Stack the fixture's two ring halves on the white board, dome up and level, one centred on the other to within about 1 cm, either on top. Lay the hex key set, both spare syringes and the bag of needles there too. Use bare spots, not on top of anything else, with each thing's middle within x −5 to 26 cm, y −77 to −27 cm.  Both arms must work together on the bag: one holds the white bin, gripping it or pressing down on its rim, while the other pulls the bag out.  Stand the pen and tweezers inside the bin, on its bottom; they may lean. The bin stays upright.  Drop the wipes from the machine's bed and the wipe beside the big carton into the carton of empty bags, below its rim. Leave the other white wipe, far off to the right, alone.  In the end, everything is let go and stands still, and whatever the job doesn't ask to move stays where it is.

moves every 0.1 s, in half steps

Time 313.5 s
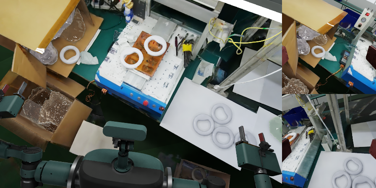C574 R611701271513537592592529475086e651715168 L370702319512536593595470500086e305721250

R488510520499500496500
R477526541497502492500
R463542569494504489500
R451552591494506483500e453342540
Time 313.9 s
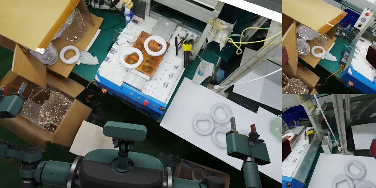C574 R604706282517536592593524473086e645698171 L370702319512536593595470500086e305721250

R448562596493504481500e429316574
R448566598491502481500
R458572596493504481500
R462580594493504481500
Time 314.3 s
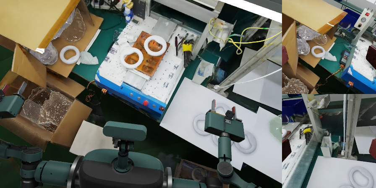C574 R593720304524537590595512470086e626663196 L370702319512536593595470500086e305721250

R467588589494504483500
R473590588498504484500
R483600583498504486500
R490604576500504488500
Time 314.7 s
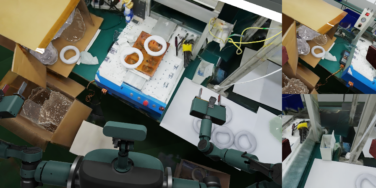C574 R588737321530536589594504467086e607655233 L370702319512536593595470500086e305721250

R499608571501502492500
R507610566501502494500
R512614561503504496500
R515614556505504495500
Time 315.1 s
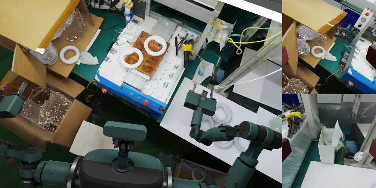C574 R589764338534532589593501464086e596675268 L370702319512536593595470500086e305721250

R517614554503502496500
R517612554503502496500e491616574
R516598548503502496500
R514584543504502498500
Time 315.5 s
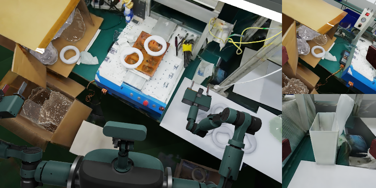C574 R592787349536528589593500462086e593697283 L370702319512536593595470500086e305721250

R510560529
R509540519502502498500
R505518509
R504502501
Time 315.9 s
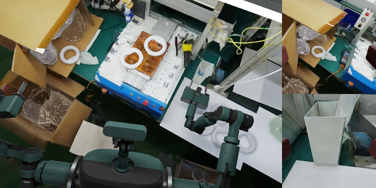C574 R593794353537527589592500462086e592706286 L370702319512536593595470500086e305721250

R504496499
R504496499
R504498499
R504498499
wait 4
R505514524
R508528543500502500500
R516532560
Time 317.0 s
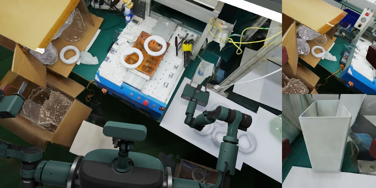C574 R595796357538526589592500461086e591708287 L370702319512536593595470500086e305721250

R526532573500502500500
R524522557
R517512540
R509508519500500500462
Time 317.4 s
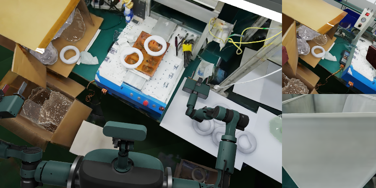C574 R599801370539526588592500460079e592714288 L370702319512536593595470500086e305721250

R502502504500500500462
R500500498500500500477
R500500500500500500486
R500500500500500500486
R500500500500500500486
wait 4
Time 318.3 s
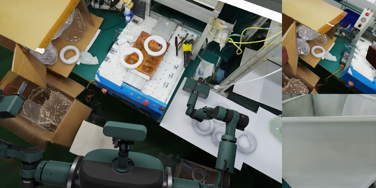C574 R599801371539526589592500460063e592714288 L370702319512536593595470500086e305719249

R498478496 L522512495492498501474
R495456493 L543524490482498500474
R481452462500496500490 L572542481468496502488
R469456431500492500490 L598554475458492503500
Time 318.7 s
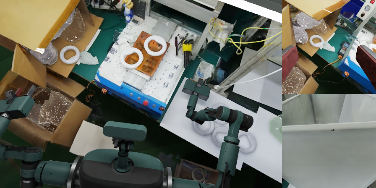C574 R595794364536527589593500462062e592707286 L383708316510551585595470507062e310699244

R460476408500488500490 L606560474454492506500e589322488
R454494395500486500490 L607562472454494506500e609350516
R449500390500486500490 L611568471452494504500
R450498392500484500490 L609564472452492504500
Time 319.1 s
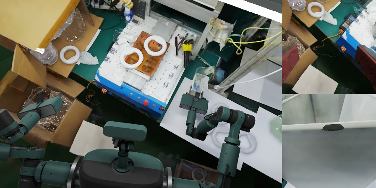C574 R586791341527527592596500472062e591705286 L407721309504578563595478522062e334667245

R448498392500480500490e497530508 L609562472454494504500
R446500392500476500490e495546511 L611562471454492502500
R442502393500468500490 L613562473454492500500
R440502393498460500490 L614560475455494498500
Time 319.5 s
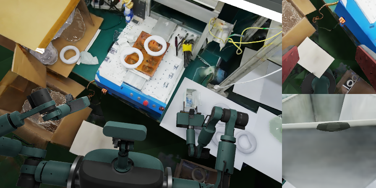C574 R573791318506526596600500493062e587715288 L431734304501595532593487534062e362655258

R436500393498450500490 L614556475455492496500
R432502398500444500490 L616554475457492494500
R433504400500442500490 L618554477458490489500
R433502402500440500490 L618552479460490487500
